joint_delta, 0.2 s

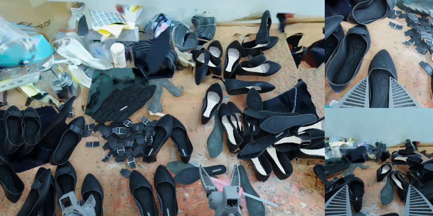R joints -144 5 8 -167 4 -25 7, 352 -260 227, 93 -1 -37, -2 -100 -2, 119. L joints 118 -9 -18 -165 -74 78 61, 274 250 80, 54 7 -84, 36 -92 15, 39. Camera 24 -43 1277, 49 -1 -87, -2 -100 1

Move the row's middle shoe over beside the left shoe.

L555527673481634401496501
